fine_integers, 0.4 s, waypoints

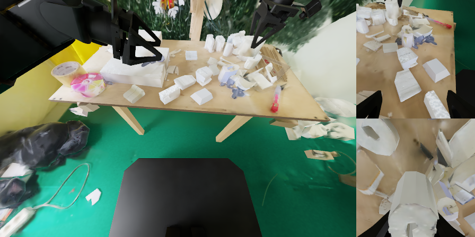R 618 -230 114, 0 11 -99, -99 12 1, 39. L 507 82 144, 12 -90 -42, -99 -13 1, 70. Base. Camera 220 26 277, 50 0 -87, 0 -100 0
61764,-23034,11376,-20298,22887,1273,3867,50746,8239,14422,16365,-14293,10438,6950,0,0,0

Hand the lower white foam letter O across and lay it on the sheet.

61908,-23127,11626,-20264,22880,1188,3390,50746,8213,14417,16365,-14299,10438,6896,0,0,-6
